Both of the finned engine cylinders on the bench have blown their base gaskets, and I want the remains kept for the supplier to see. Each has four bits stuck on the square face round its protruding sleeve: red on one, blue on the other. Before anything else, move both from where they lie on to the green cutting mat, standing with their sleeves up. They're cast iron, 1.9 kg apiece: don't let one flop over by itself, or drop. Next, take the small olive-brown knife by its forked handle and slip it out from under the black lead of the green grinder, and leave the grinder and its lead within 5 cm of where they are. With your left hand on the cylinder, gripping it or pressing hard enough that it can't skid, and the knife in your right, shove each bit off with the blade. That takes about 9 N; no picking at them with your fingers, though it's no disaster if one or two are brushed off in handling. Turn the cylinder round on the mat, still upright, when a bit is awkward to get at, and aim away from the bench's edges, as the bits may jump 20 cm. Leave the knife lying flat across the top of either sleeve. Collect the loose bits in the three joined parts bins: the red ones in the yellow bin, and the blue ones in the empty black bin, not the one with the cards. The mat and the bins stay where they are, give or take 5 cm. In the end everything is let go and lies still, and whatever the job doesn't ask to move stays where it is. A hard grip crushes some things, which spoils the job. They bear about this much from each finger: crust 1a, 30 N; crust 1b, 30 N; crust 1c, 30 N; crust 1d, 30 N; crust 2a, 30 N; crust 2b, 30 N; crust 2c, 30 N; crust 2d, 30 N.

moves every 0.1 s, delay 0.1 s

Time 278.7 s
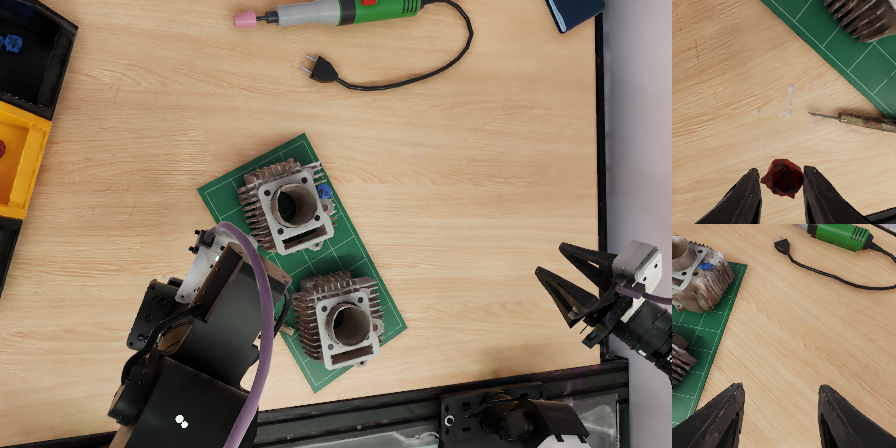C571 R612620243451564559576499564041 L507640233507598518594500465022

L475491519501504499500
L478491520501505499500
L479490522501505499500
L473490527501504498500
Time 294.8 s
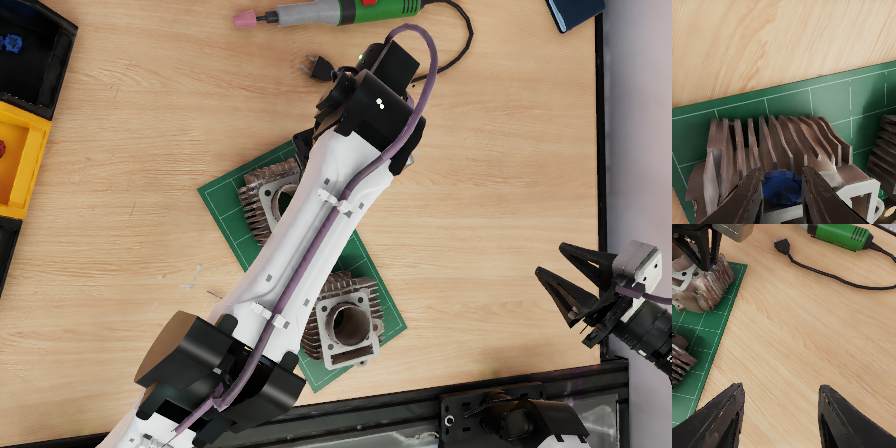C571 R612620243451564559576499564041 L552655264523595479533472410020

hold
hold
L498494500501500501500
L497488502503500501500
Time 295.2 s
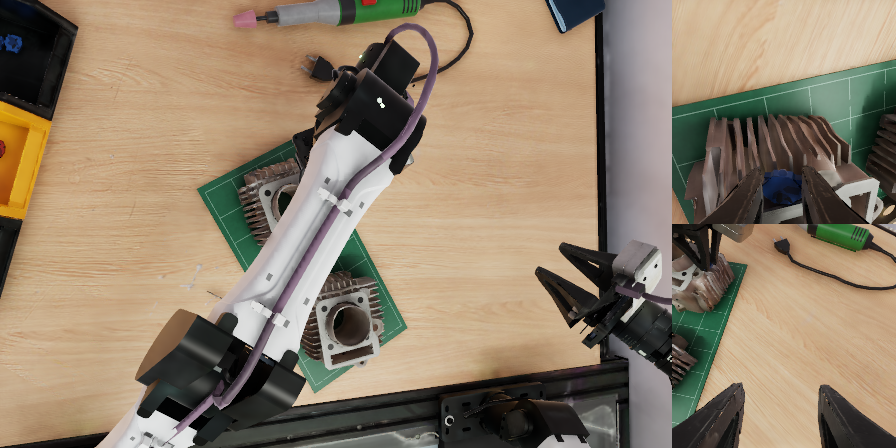C571 R612620243451564559576499564041 L552655264523595478533471410020

L497481503510500504500
L498475504517500506500
L497470505524500508500
L497462506528500508500
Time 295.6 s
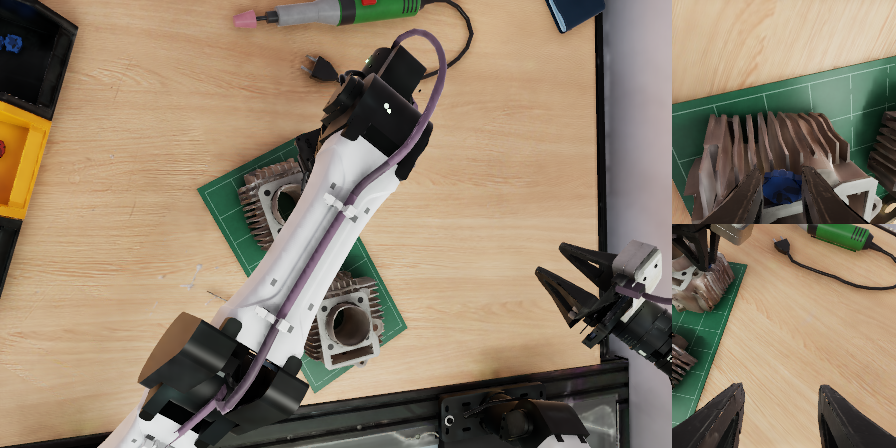C571 R612620243451564559576499564041 L552654263517597483532478408020

L496465509524498505500
L496471515519497502500
L498481518514496499500
L499487516510496499500
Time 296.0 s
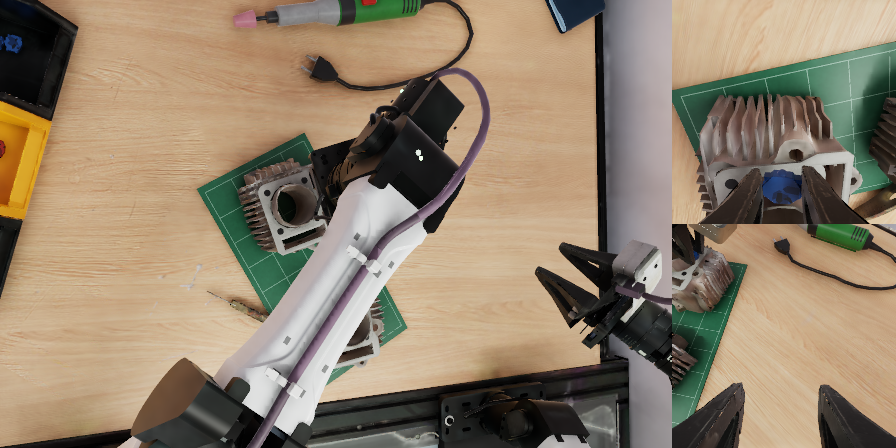C571 R612620243451564559576499564041 L551648262510599495531492405020

L500487514509497498500
L501487513508497497500
L502487511507497497500
L502488508506498497500
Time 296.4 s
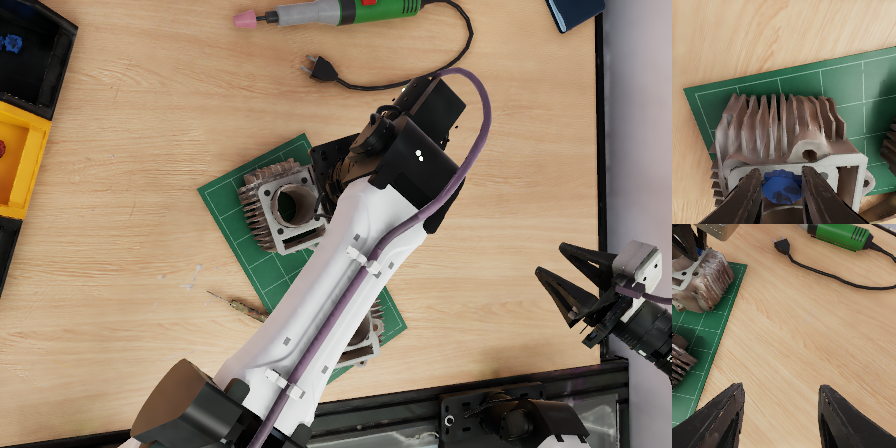C571 R612620243451564559576499564041 L551648264510599500533496406020

L501490504504499498500
L501494502
hold
L500503500
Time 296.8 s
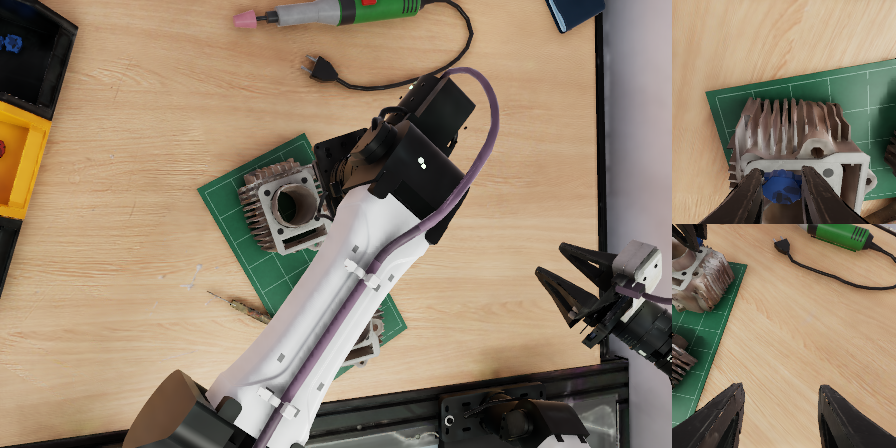C571 R612620243451564559576499564041 L551644265512599504534500406020

L500503500
L500503499
L500503499
L500503499
L500503499
L500503500
L500503499
L500503500
L497485497499497500500
L494468495499494500500
L491467490499486500500
L487476485498479500500
L482492479495474502500
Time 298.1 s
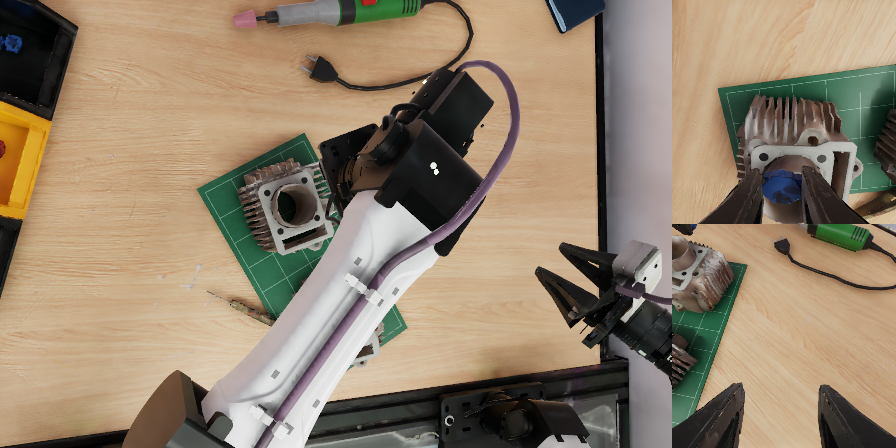C571 R612620243451564559576499564041 L551637264513599506542500409020

L481493478496471501500
L484489482499470500500
L487488484501469499500
L489489486502469499500
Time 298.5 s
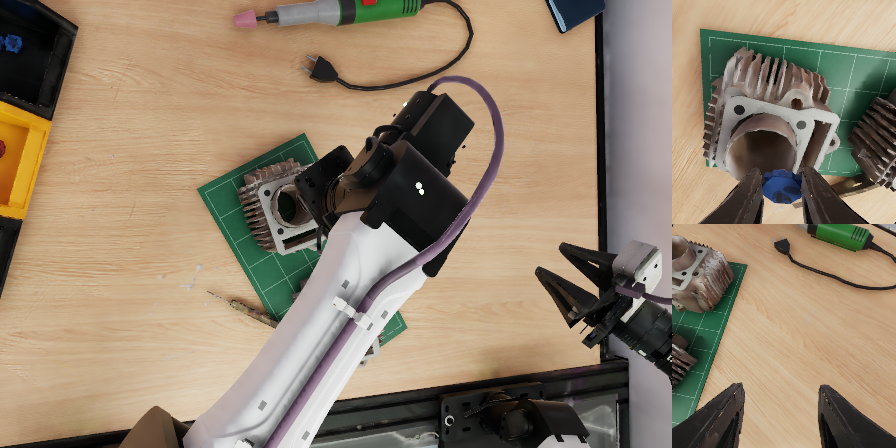C571 R612620243451564559576499564041 L545638258509600502562496422020

L491492486502469499500
L491495485502469499500
L491496485502469499500
L491496485502469499500
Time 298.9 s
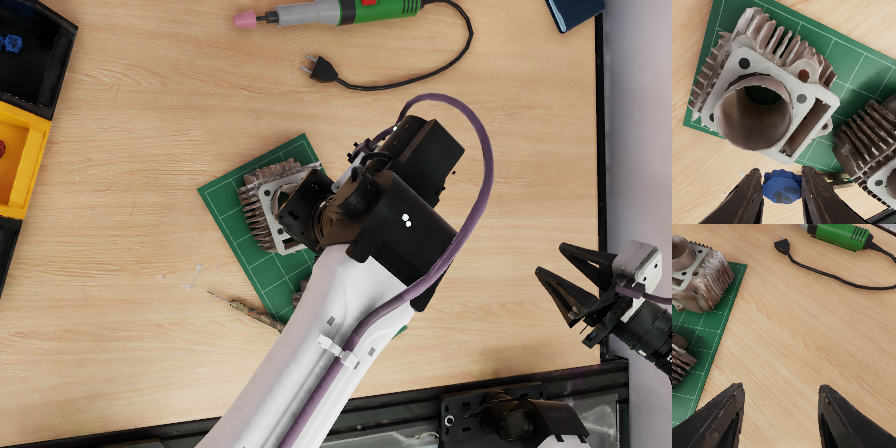C571 R612620243451564559576499564041 L541638252507600502584496445020

L491496486503469498500
L491497486502469499500
L490499485502469499500
L491500486502469499500
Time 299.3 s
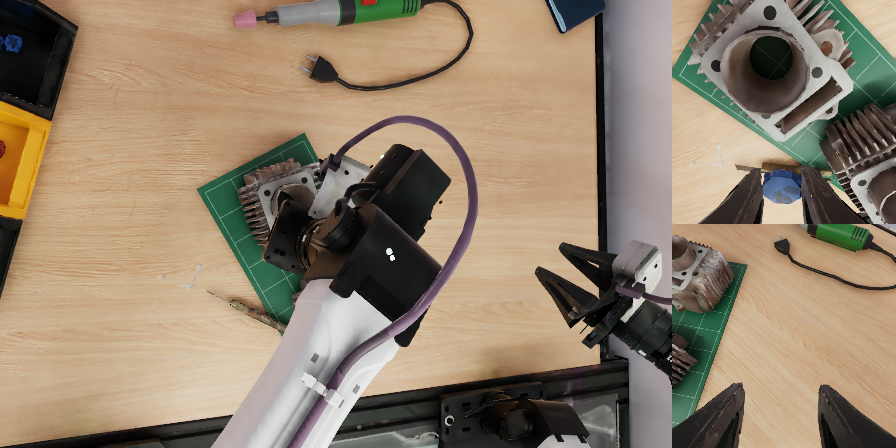C571 R612620243451564559576499564041 L537638247505600503596496471020

L490502485502469499500
L490501485502469500500
L490501486502469500500
L489503486502469500500
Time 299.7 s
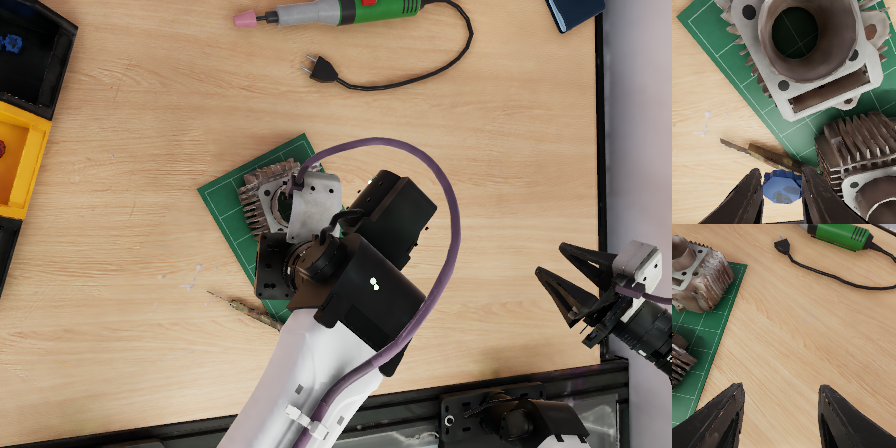C571 R612620243451564559576499564041 L534640241503600503600497499020

L488505485502469500500
L488507484501469500500
L489507485502470500500
L489509485502470500500
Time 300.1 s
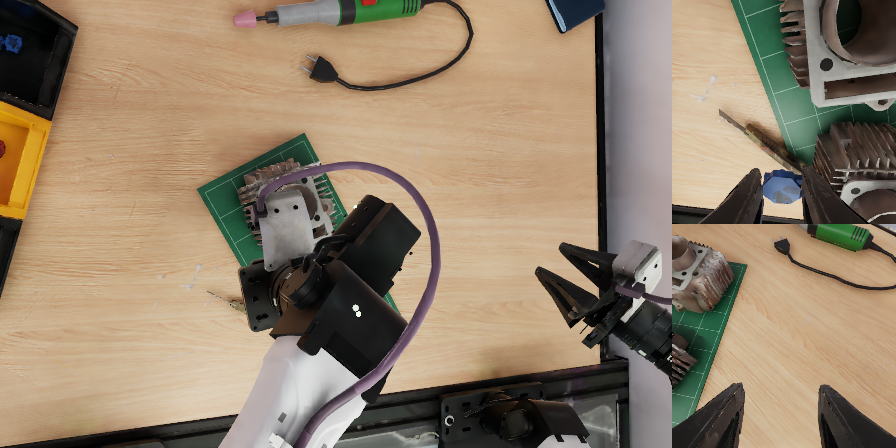C571 R612620243451564559576499564041 L530642236502600503596498527020

L488511485502469500500
L488513485501469500500
L488515486501469500500
L488518486501469501500
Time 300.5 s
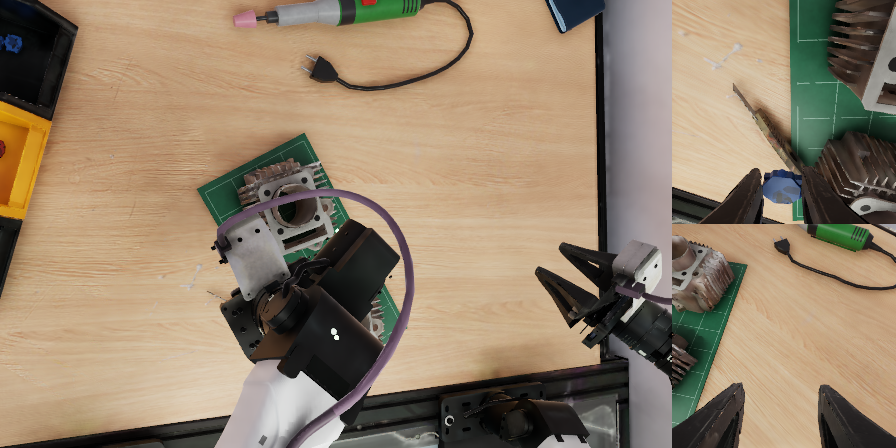C571 R612620243451564559576499564041 L527647231500600501585499553020

L489520485501469501500
L489521485502469501500
L489522485502469500500
L489523486502469500500
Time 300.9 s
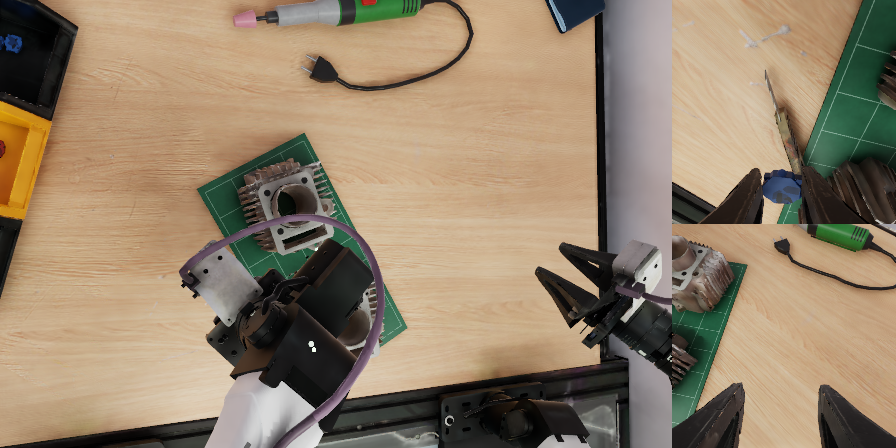C571 R612620243451564559576499564041 L523654225499600500566501575020

L489524486502469500500
L492525488502474500500
L494524491502479500500
L497521494502484500500
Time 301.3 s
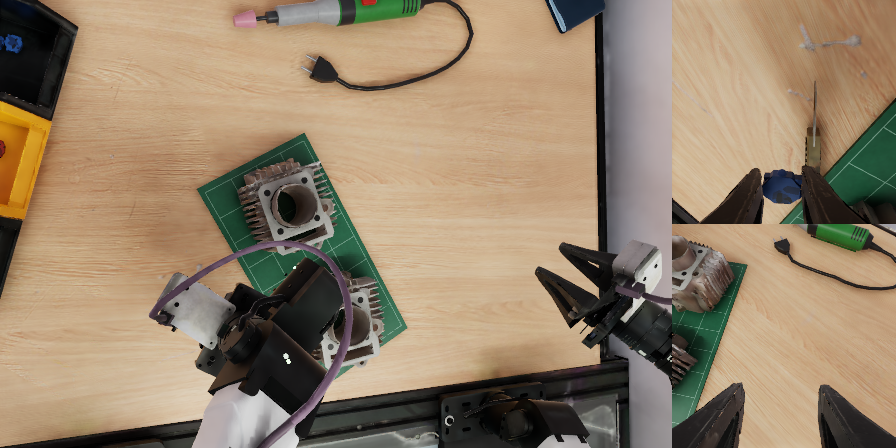C571 R612620243451564559576499564041 L520661221498600499547502588020

L498517497502488499500
L499515498502493500500
L499514498501496500500
L499514498
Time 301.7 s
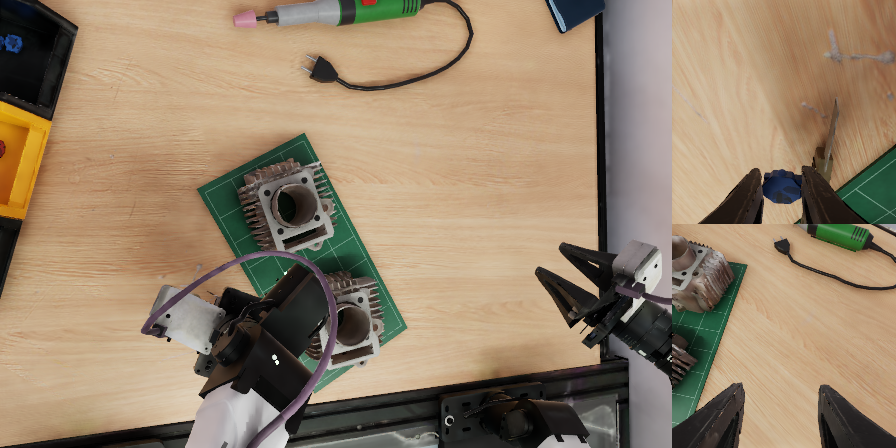C571 R612620243451564559576499564041 L520666221500600500536500593020

L498515497
L497516496
L496516495499500503500
L496513495499500503500
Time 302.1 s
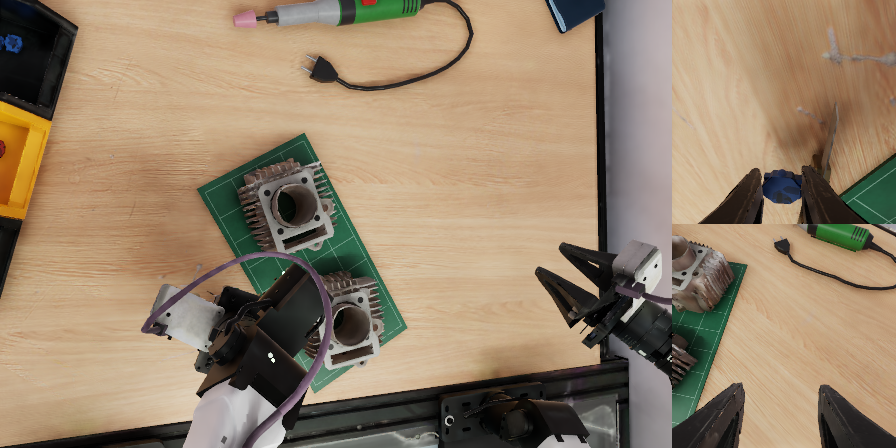C571 R612620243451564559576499564041 L520668221501600501536498593020

L496510495499500503514
L496507496499500503511
L496506495498500503513
L495506495498500503500
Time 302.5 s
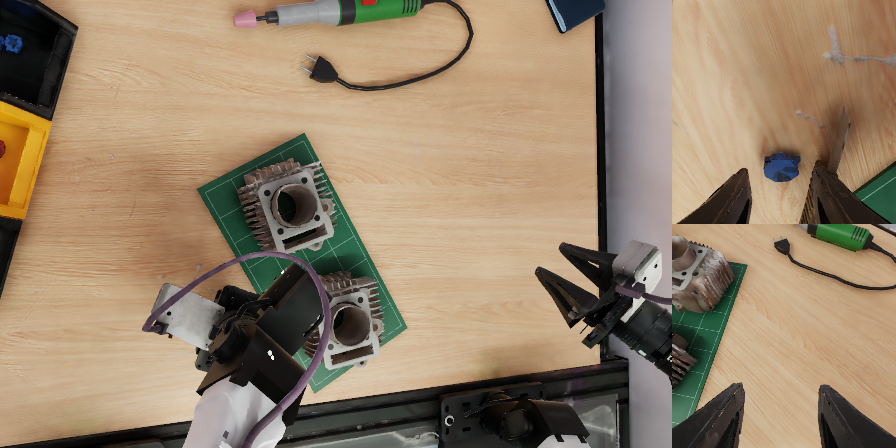C571 R612620243451564559576499564041 L520669221501600502535498593033

L495506495498500503500
L495505495
L496503496
L497501498
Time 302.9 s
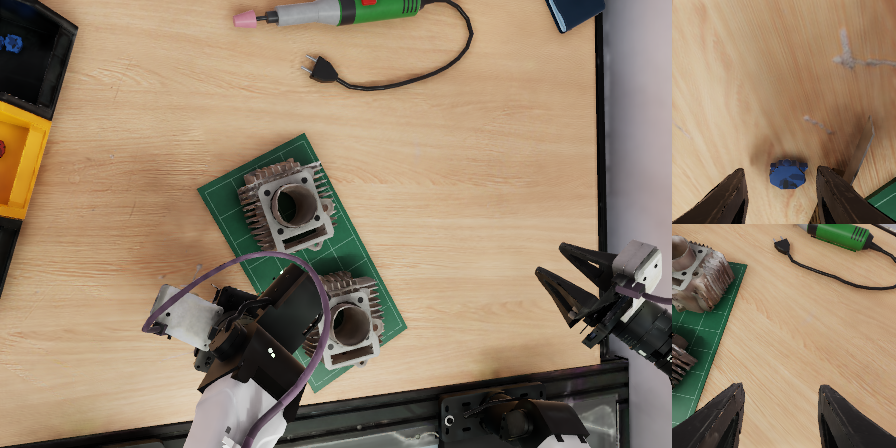C571 R612620243451564559576499564041 L520671220499600500536500593036

L498500499
hold
L498500499
L498500499
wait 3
L498481500
L497462501501501501500
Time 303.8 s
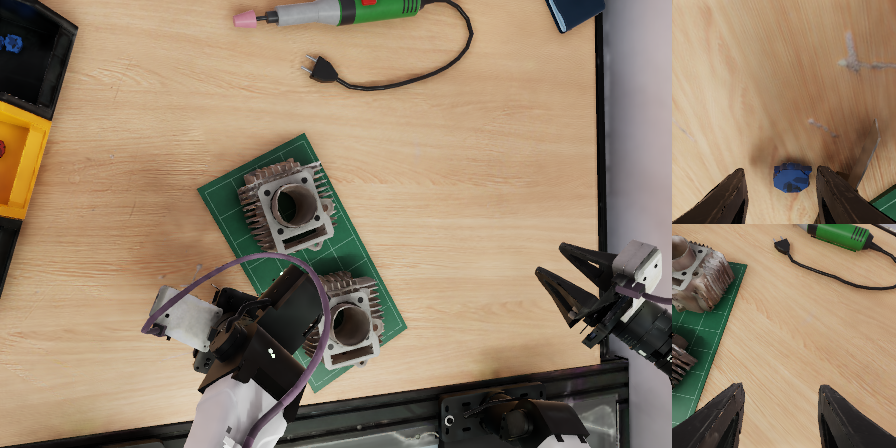C571 R612620243451564559576499564041 L519671220498600499535501593036

L494440506504504503500
L494424515508508503500
L488419517509511506500
L480422514508513510500
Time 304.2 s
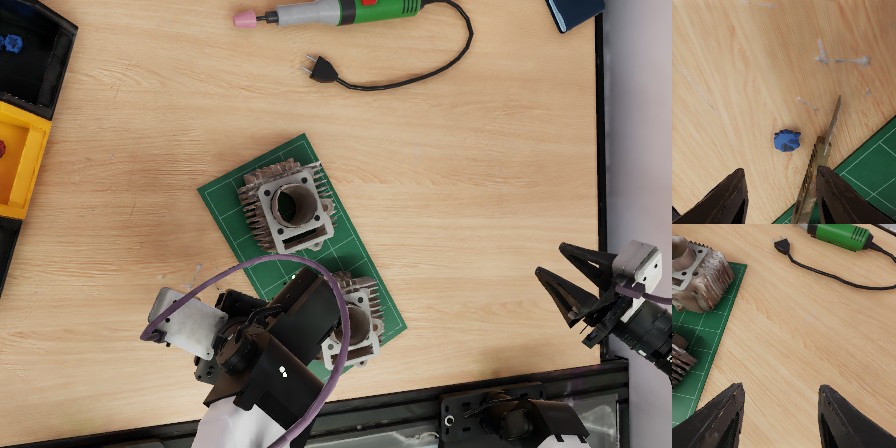C571 R612620243451564559576499564041 L519653223496600505539497592036

L473428514508515514500
L469431515509516515500
L466441518510518516500
L464449520511518517500
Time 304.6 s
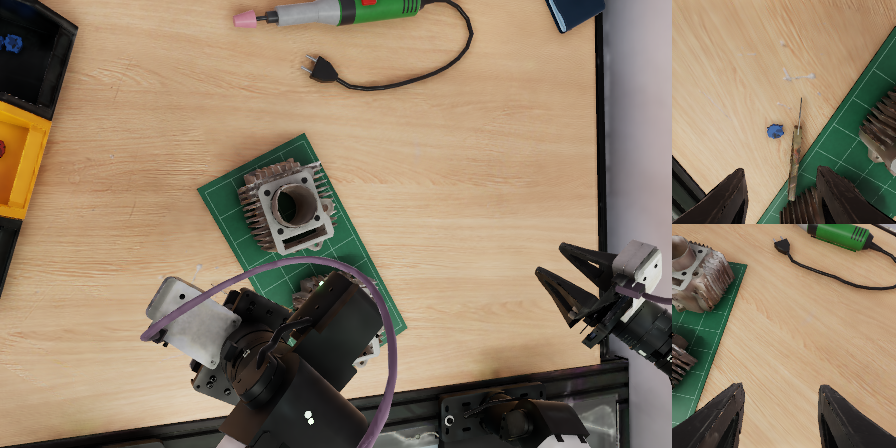C571 R612620243451564559576499564041 L515636226487598513550496586036

L463458522513519517500
L465462524514520517500
L469468526514519515500
L473473526514517513500
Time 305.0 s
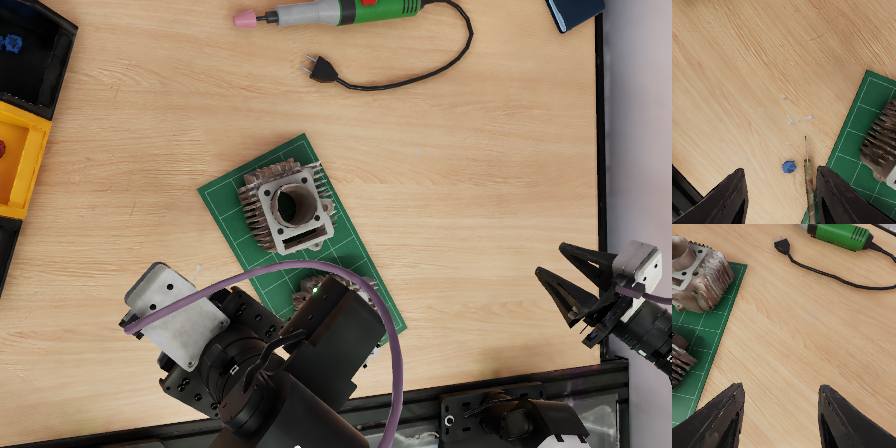C571 R612620243451564559576499564041 L504627231473593525567499574036

L478478524513515511500
L485484519511511507500
L488488517510509506500
L490491517509508504500
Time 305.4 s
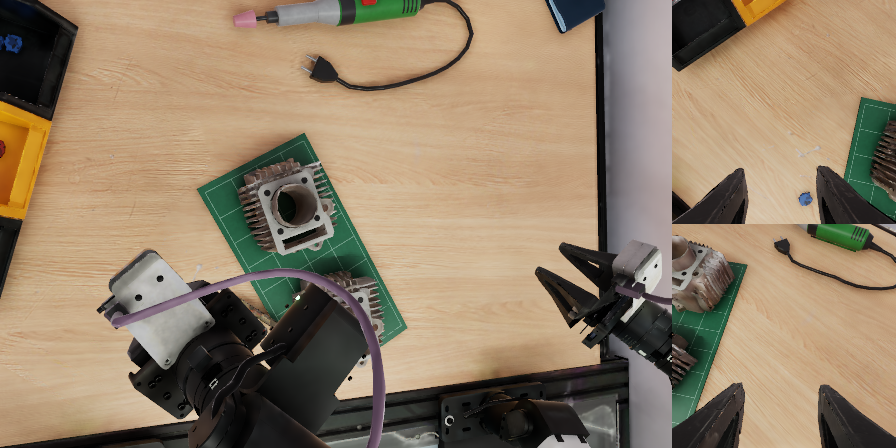C571 R612620243451564559576499564041 L499623234468588534575502566036

L490491518509507504500
L490491518510507503500
L491490518510506503500
L491490518510506503500
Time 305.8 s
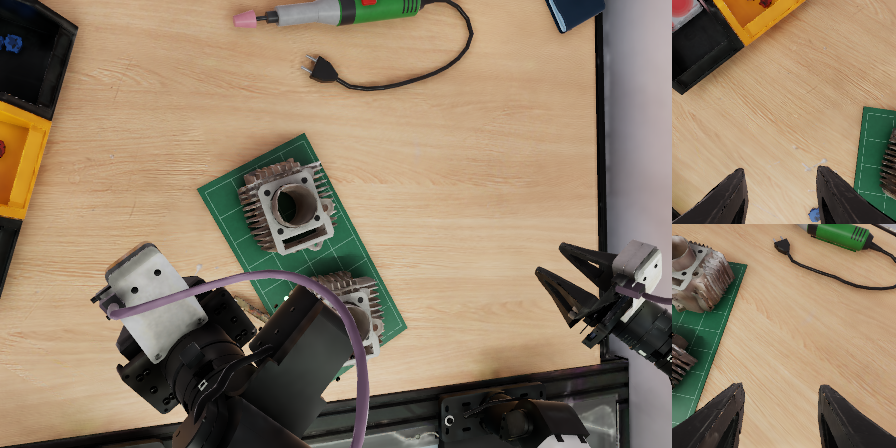C571 R612620243451564559576499564041 L497624236466586539580504560036

L493490516509505502500
L495490514508503501500
L497490512508502500500
L497490511507501499500
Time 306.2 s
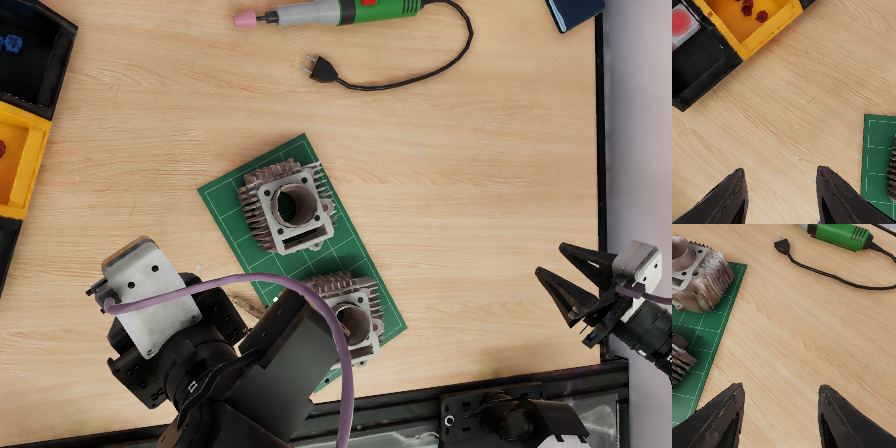C571 R612620243451564559576499564041 L495623237465584542582505557036

L497491510507500499500
L497491509506500499500
L498492508506499499500
L499495506504500499500
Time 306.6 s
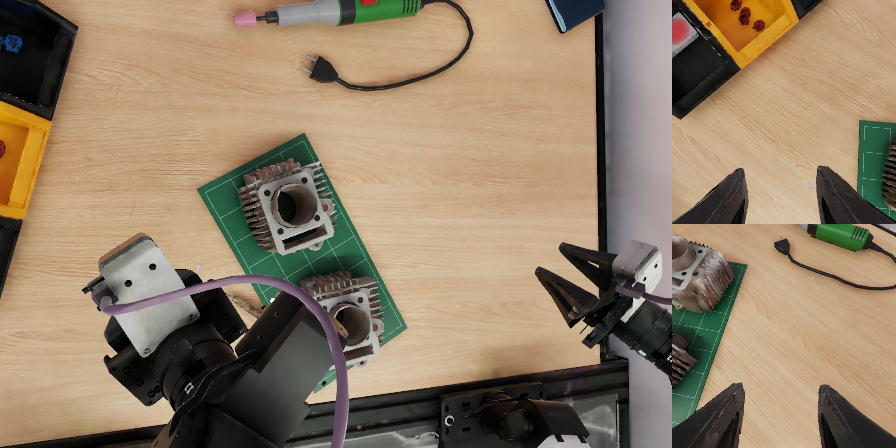C571 R612620243451564559576499564041 L495622239466582546582502557036

L500497504
hold
hold
hold
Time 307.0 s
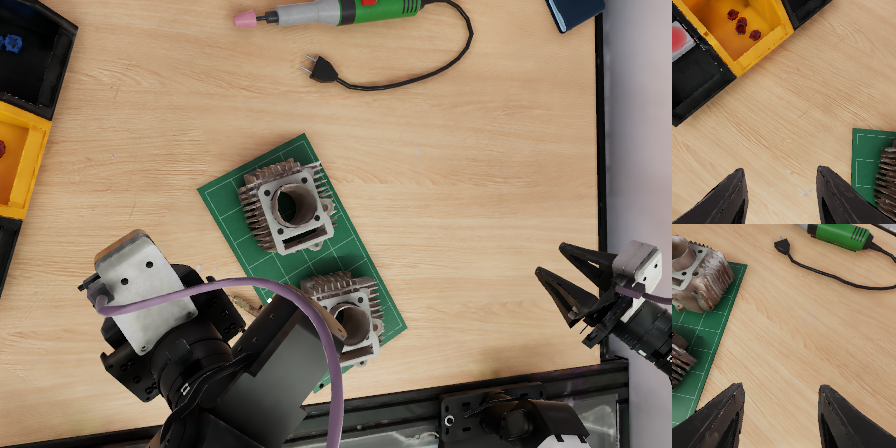C571 R612620243451564559576499564041 L495621240466581548582501557036

hold
L506499494499507500500
L512498489499514500500
L517498484500521500505
L523499482500525500505
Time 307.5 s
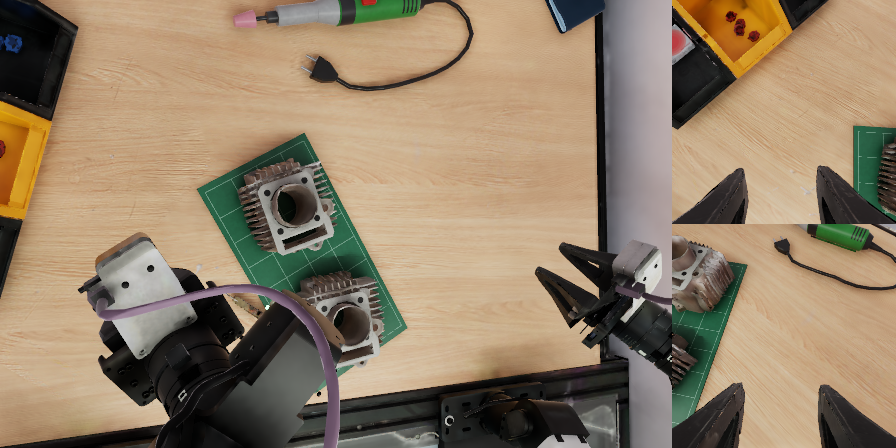C571 R612620243451564559576499564041 L495620238469581551586501551038

L526504482499527499500
L528508483498528499500
L529514483497529499500
L530517482498529498500
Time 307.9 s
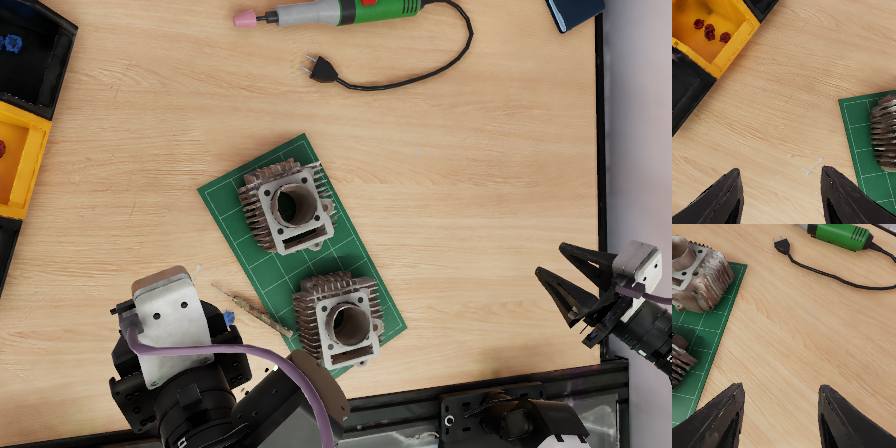C571 R612620243451564559576499564041 L500621233481580557596502528041

L532519482498529498500
L533521482498530498500
L534524483498530497500
L534528483499530497500
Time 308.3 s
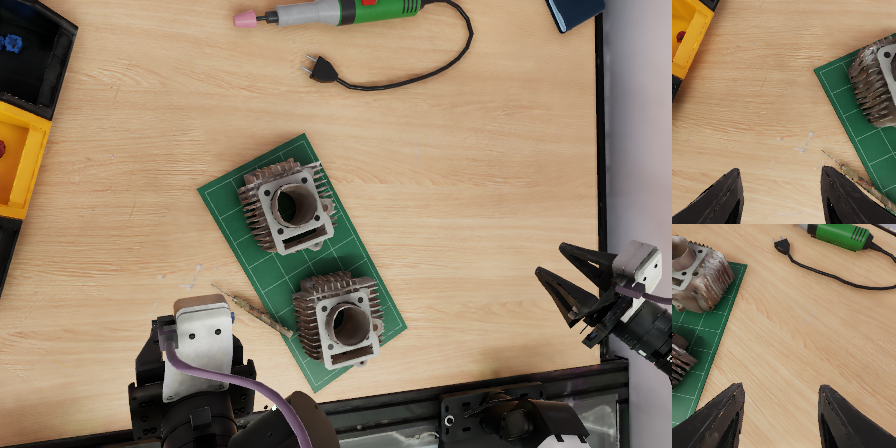C571 R612620243451564559576499564041 L505628227496580559600504502041

L533533484499528496500
L533536485499526496500
L530533488499522495500
L530534489499521495500
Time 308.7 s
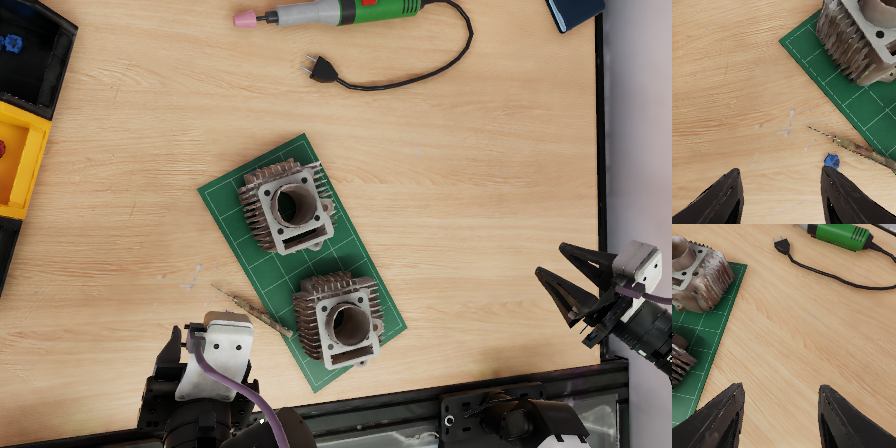C571 R612620243451564559576499564041 L510640223507581558598506480041

L530535490500520494500
L529535490500519494500
L527524492500515493500
L527517494500513493500
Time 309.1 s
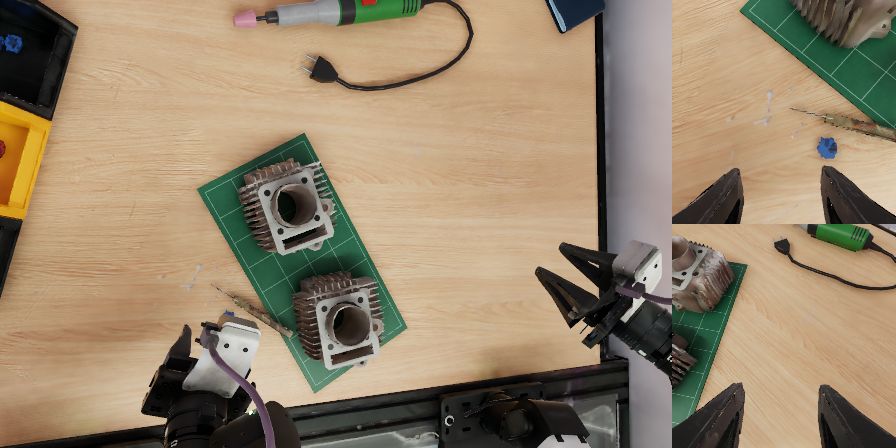C571 R612620243451564559576499564041 L512653220514582555594506466041

L526514495500512492500
L523517493499512494500
L520517492499511495500
L520513493499510495500
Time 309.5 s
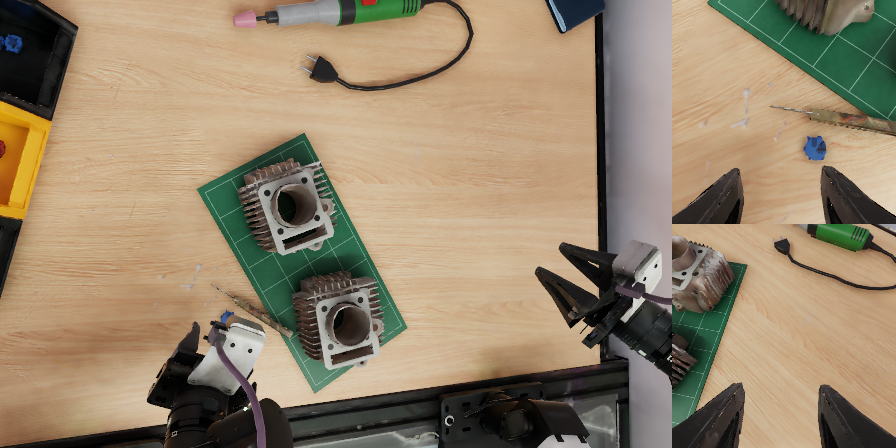C571 R612620243451564559576499564041 L515658219520581555591505460041

L520510494499509495500
L518508494499508495500
L517508494498508496500
L516508493498508496500
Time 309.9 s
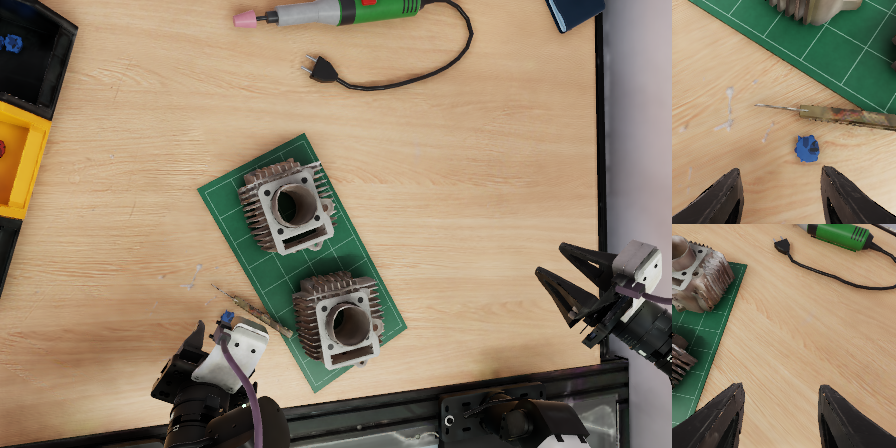C571 R612620243451564559576499564041 L517661219523580555590504456041

L516509493498508496500
L514507493498507496500
L514504494498506496500
L513501495498505496500
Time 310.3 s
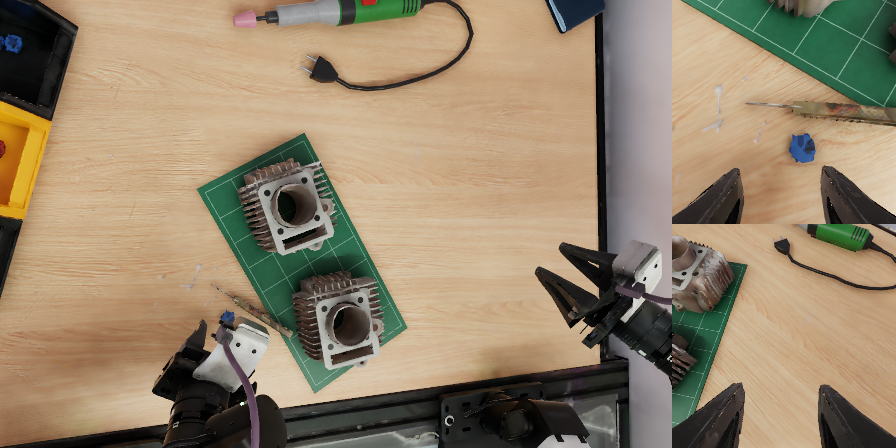C571 R612620243451564559576499564041 L517663218525580554588504454041

L513500494498505497500
L512501494497505497500
L511501494497504497500
L509501495498503497500
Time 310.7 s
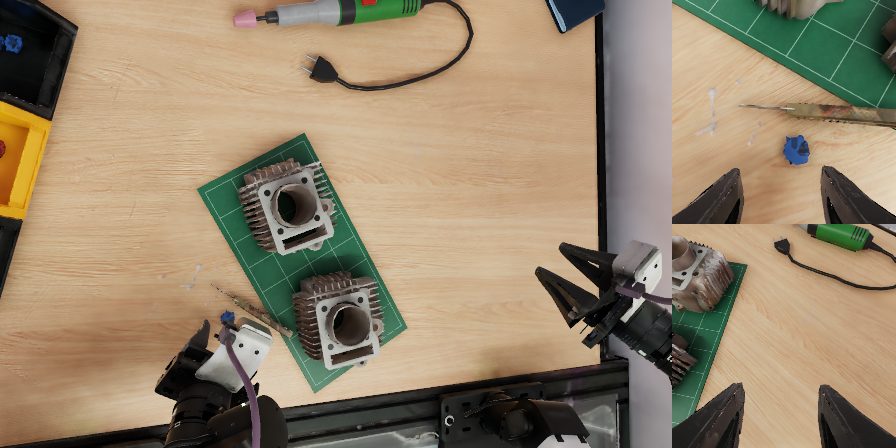C571 R612620243451564559576499564041 L519663218527581553588503452041

L507499497499502498500
L505499498
hold
hold
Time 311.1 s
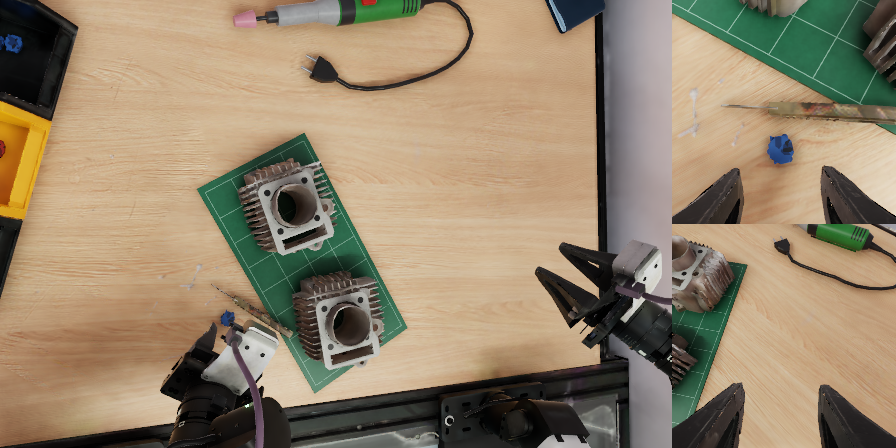C571 R612620243451564559576499564041 L520663217529581551586501449041

L500498501
L500498501
L500498501
L500498501
L500498501
L500498501
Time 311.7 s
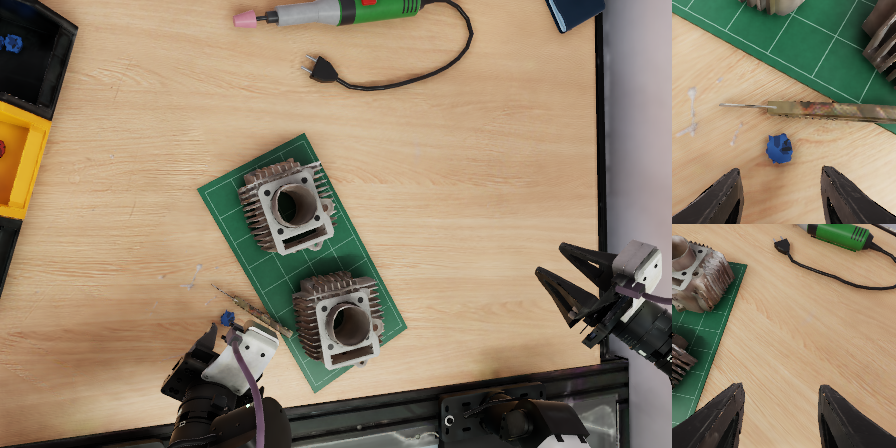C571 R612620243451564559576499564041 L520664217529581551586501450041

L500498501
L500498501
L501505504
L502511506500500499500
L502515508
L501517507
L499517505499501499500
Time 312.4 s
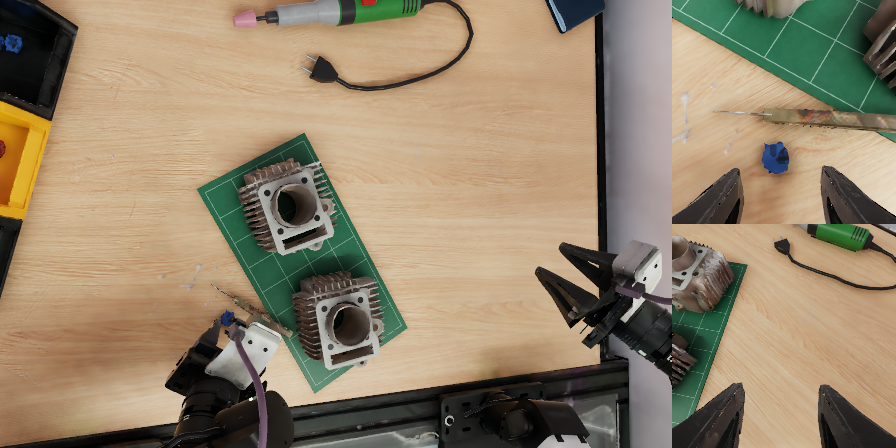C571 R612620243451564559576499564041 L522666219529581551587500451041

L499515503
L499514503499502499495
L499514503500502500495
L498515503500501500495
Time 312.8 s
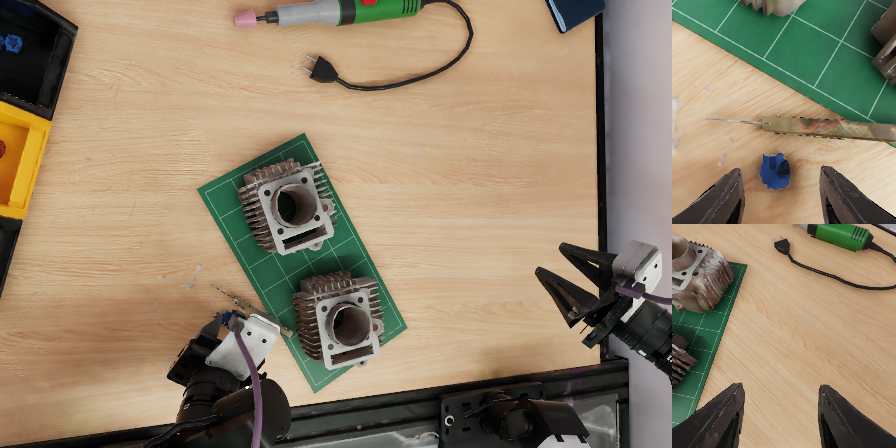C571 R612620243451564559576499564041 L523668220531580551587498450037

L498514502
L497511501
L496507500
L495506500499501501495
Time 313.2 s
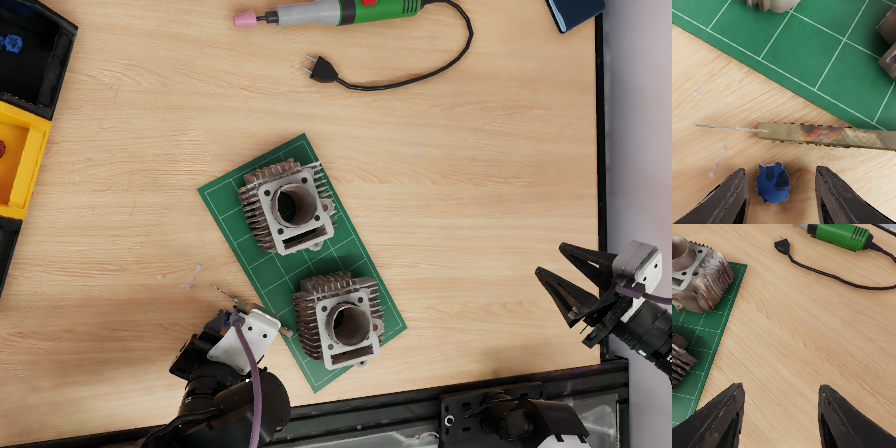C571 R612620243451564559576499564041 L524670221531580551587498450035

L494507499499501502495
L494507498499501502494
L496506498499501502494
L498503498499501501494
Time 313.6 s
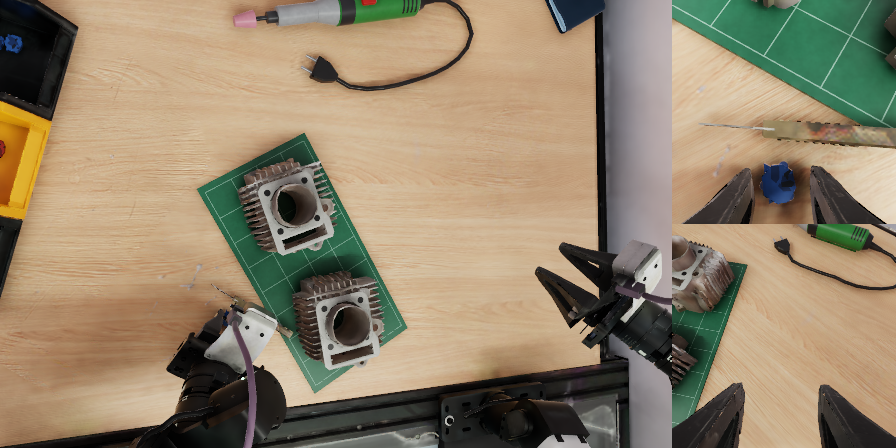C571 R612620243451564559576499564041 L522672220531581551586499450027

L500501500500500500494
L501499500500500500494
L500499500500500500494
L500500500500500500494
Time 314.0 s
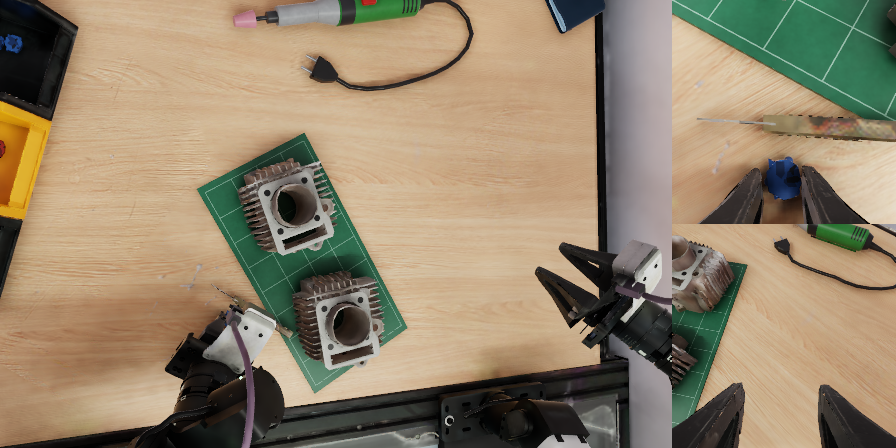C571 R612620243451564559576499564041 L522672220531581550586499449019

L500500500500500500494
L500500500500500500495
L500500500500500500495
L500500500500500500507
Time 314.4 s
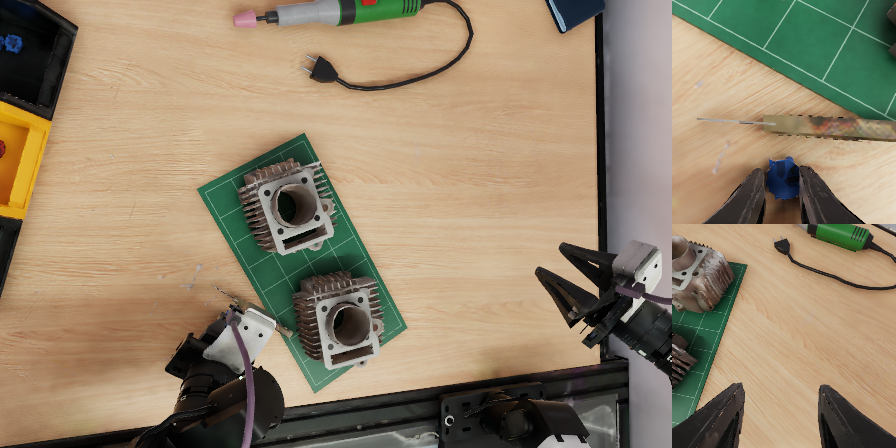C571 R612620243451564559576499564041 L522672220531581550586499449018

hold
hold
hold
L500477500
L500454500
